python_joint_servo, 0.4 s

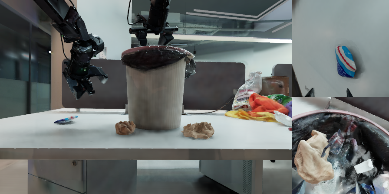R joints 33 128 143 -55 17 0, 524 -16 277, 75 17 -64, 36 -92 17, 56. L joints -17 118 94 -32 -32 31, 518 257 116, 58 38 -72, -38 -66 -65, 35. Camera -47 -18 112, 100 3 -1, 3 -100 2
right.servo_j([0.573, 2.226, 2.500, -0.960, 0.290, 0.008])
right.gripper.move(0.056)
left.servo_j([-0.290, 2.057, 1.646, -0.563, -0.558, 0.542])
left.gripper.move(0.035)

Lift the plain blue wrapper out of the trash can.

right.servo_j([0.597, 2.206, 2.503, -1.098, 0.483, 0.000])
left.servo_j([-0.295, 1.874, 1.589, -0.605, -0.361, 0.477])
